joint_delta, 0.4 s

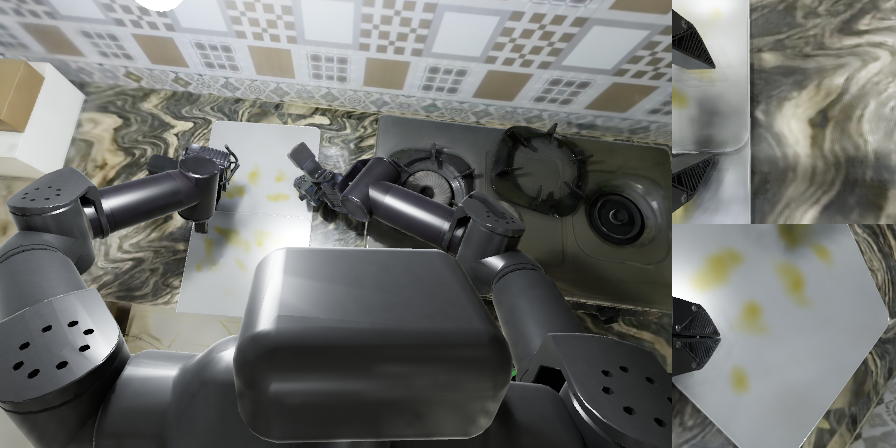R joints -50 -6 85 -62 -57 31 -10, 466 147 23, 38 48 -79, 78 -62 0, 0. L joints -55 49 -94 -84 164 -41 76, 332 387 22, -32 26 -91, 94 0 -33, 76. Camera 86 10 959, 28 2 -96, 9 -100 0

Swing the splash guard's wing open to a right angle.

R505498503503498507497500 L504504498493500496502499
